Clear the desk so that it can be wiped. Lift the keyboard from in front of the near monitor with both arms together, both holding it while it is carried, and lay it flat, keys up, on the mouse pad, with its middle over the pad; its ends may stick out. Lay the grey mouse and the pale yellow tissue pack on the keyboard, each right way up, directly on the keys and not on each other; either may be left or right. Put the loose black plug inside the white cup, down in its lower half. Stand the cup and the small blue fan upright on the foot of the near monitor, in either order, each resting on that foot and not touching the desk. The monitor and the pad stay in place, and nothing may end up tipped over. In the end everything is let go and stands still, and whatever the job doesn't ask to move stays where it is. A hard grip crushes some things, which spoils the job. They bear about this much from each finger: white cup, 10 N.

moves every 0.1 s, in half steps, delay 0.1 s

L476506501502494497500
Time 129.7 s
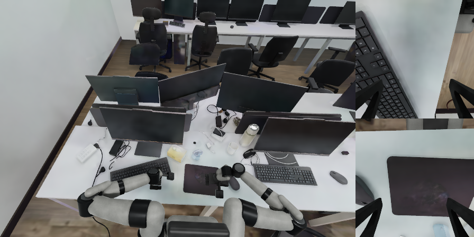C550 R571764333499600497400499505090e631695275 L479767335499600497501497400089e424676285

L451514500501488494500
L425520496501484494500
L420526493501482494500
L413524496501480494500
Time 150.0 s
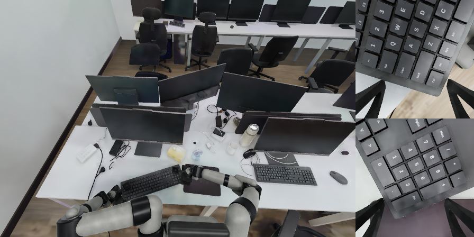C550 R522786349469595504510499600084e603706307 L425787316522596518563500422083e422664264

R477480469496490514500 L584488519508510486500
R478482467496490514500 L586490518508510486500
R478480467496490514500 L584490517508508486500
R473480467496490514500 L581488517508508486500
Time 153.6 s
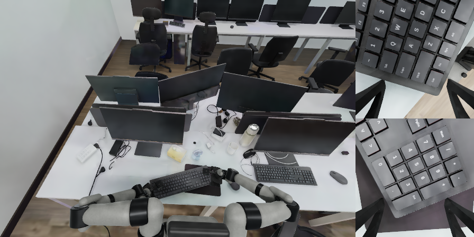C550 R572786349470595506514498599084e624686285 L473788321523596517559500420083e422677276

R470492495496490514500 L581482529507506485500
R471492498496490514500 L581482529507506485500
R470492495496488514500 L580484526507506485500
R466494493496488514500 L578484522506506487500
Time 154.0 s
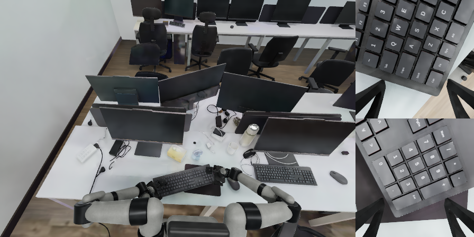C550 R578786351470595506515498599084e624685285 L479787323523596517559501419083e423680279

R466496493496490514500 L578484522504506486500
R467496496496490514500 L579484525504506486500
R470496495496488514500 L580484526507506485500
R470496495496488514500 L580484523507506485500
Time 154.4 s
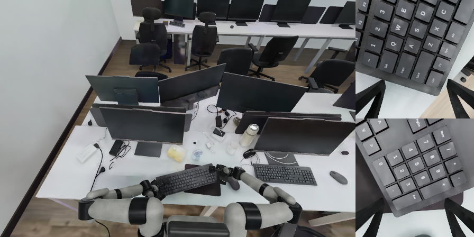C550 R583786353470595506515498599084e625685284 L484788326523596517559501419083e424684283

R468498494496490514500 L580482523504506486500
R465498495496490514500 L575482523504506486500
R464502497498488515500 L575486523507506485500
R464506497498488515500 L573492522506504487500
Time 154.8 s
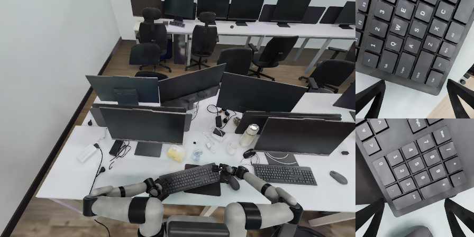C550 R588786355469595507515498599084e625685284 L489788328523596517558500418083e425687287

R464510494497490512500 L574496520504504486500
R453514492497490512500 L565498517504504486500
R441514492496488514500 L554498515506504487500
R436516493498488515500 L546500512506504487500
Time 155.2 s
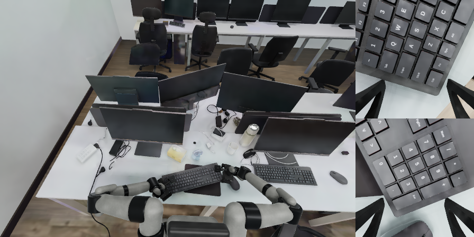C550 R592789355470595506516499599084e625686284 L492791329524596516558500418083e427691289

R436516493498488515500 L548500513506504487500
R436508493499488513500 L548494513507504485500
R437502496499488513500 L550486514507504485500
R447496498500490512514 L540484511506504487514
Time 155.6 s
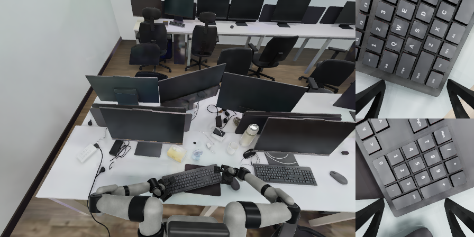C550 R591792354470595506516499599084e625688284 L492793329523596516558500418083e427693290

R459498498499492509507 L531486510505504492507
R462496497499492509500 L528486508505504492505
R473498498500494507500 L518488504504502493500
R485498498500494504500 L511488505503502495500
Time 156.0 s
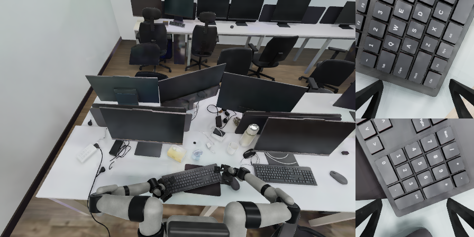C550 R591792354469595506515499599090e625688284 L492793329524596517558500418089e427693290

R489500498 L510490506
R502500497499498502500 L504486505504502498500
R514500497498500499500 L498482503503502499500
R513500498 L497484505
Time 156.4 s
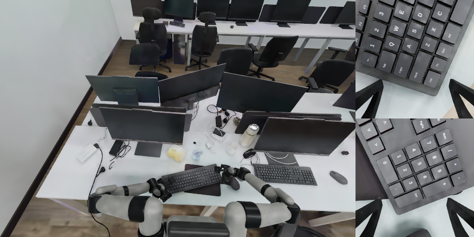C550 R591792355469595506515499599090e625688284 L492792329524595517557501418089e426692289

R512480500 L499470506
R511460502498500499500 L497454505
R509428508 L494434506
R505408515 L491428506
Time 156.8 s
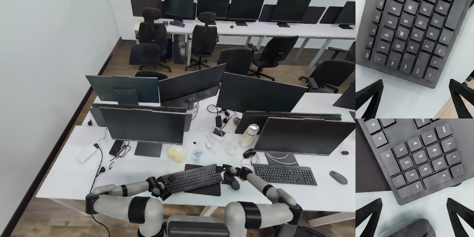C550 R593786354469595505515500599090e626684283 L492784330525595518556501417089e425686288

R505438510 L492454505
R507476504 L495482504
R500500496
R497502493
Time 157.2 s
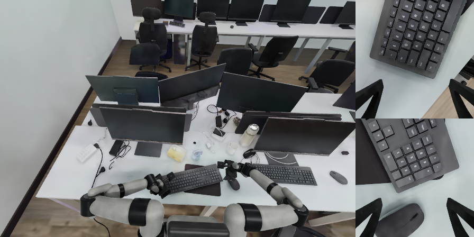C550 R594777357470595507515498599090e626679281 L491778331524595519556502417089e425681286

R497502493
R497502493
R499502494
R499502497
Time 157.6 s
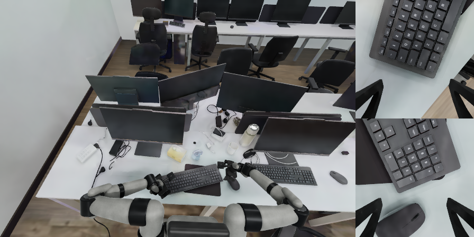C550 R594777356470595506515499599090e626679281 L490778331524595519556502417089e425681285

hold
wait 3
R502500501501498498500e500500500
R504500505505496496500e500500500
R511502512510492492500e500498500
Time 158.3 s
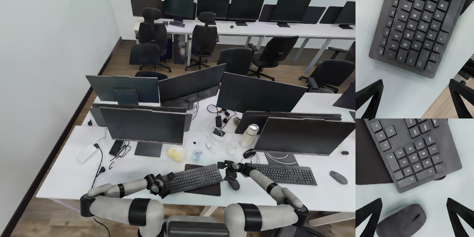C550 R595778356470595505514499599090e626679281 L491778330525595519556502417089e425681285

R517502518515488488500e500498500
R522498525521484485500e498496499
R526492535525480483500e497494501
R528490538527476479500e497492501
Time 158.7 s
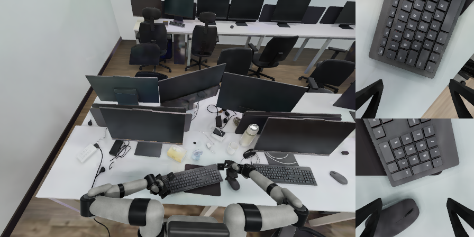C550 R598779358478597511505490599090e626679281 L491778330525595519556502417089e425681285

R529484544531474477500e497492501
R522482544533468478500e497492501
R516480543531464477500e496492502
R516478543532460475500e496492502
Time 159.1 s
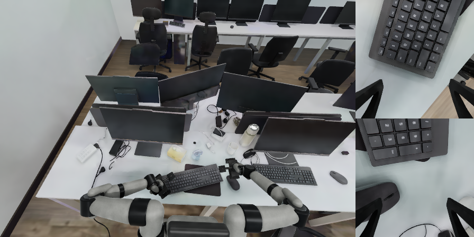C550 R604778364490596526483473595090e625678281 L491778330525595519556502417089e425681285

R504474543534456476500e496492502
R499476535531452477500e496492502
R492478528528450477500e496492502
R488478523525448478500e496490502
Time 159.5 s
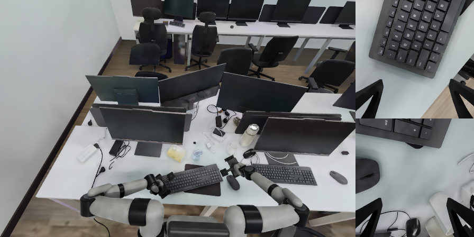C550 R606775370496590544447461575090e625676280 L491778330525595519556502417089e425681285

R482480514523444479500e496490502
R481486505518442478500e496490502
R480490495515442479500e494490501
R481494488510442480500e494490501
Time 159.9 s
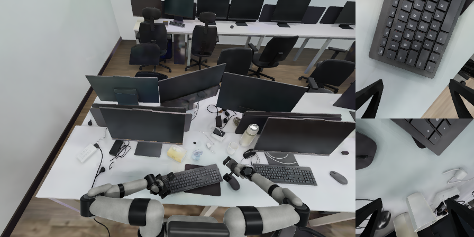C550 R604774370491585552417465544090e624675280 L491778330525595519556502417089e425681285

R484498481505444480500e497490501
R487502475503446480500e496490500
R492508467500446481500e496490500
R500510462497448482500e496490500
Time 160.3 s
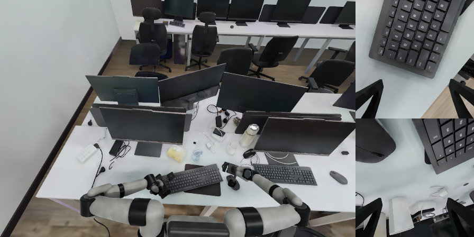C550 R603776363484586548403478509090e624673280 L491778330525595519556502417089e425681285

R505508461493452481500e496490500
R510508461490456482500e497490501
R513506463492460483500e497492501
R516508463491464485500e497492501
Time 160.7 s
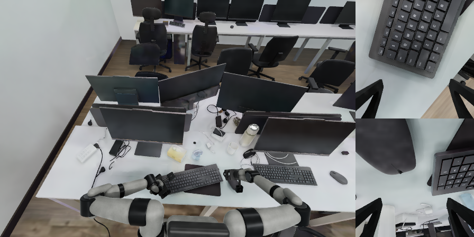C550 R605779355483591538403490480090e623672280 L491778330525595519556502417089e425681285

R519506465488470485500e497492501
R522502472490474486500e497494501
R515498479491478488500e497494501
R514500481492482490500e497494501
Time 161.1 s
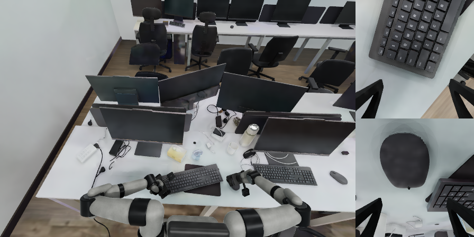C550 R609781348486594530407497465090e623671280 L491778330525595519556502417089e425681285

R508498486494486494500e497496501
R506498494498492496500e499498502
R500496500e499498502
R499496502
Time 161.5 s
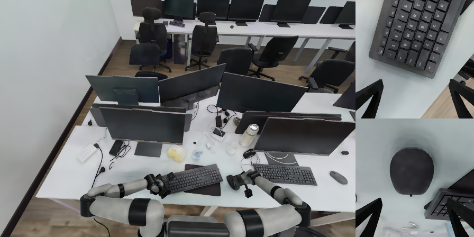C550 R611781346488596526409500458090e623670280 L491778330525595519556502417089e425681285

R498494503
R498494503
R498494503
R499496502
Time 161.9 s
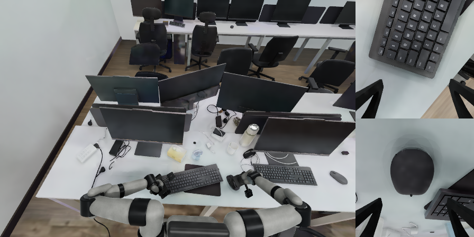C550 R612781346488596526409500458090e623670280 L491778330525595519556502417089e425681285

hold
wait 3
L506500501500502500500e503502507
L524498503502514501500e510504518
L546496502501528503500e520506536
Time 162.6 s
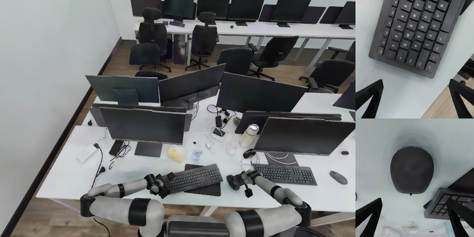C550 R611781346488596526409500458090e623670280 L491777330525595518555501417089e425681286

L562492506504544509500e533504553
L567490509506554513500e546496566
L570490508507562519500e561486576
L560488514511568528500e575474580
